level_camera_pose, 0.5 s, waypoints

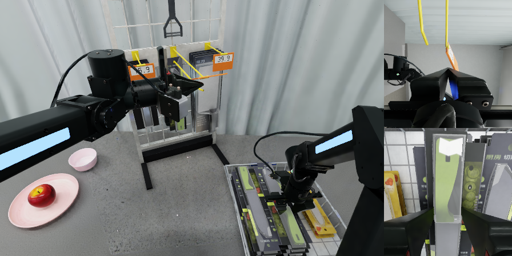R 297 607 348, 0 100 -1, -100 0 -5, 41. L 12 193 417, 93 2 36, 1 -100 2, 0. Camera 709, -1 60 80, 100 1 0
R574652337500600499400500495041 L503548354593502536501400502000

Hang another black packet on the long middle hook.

R574645337500600499400500494000
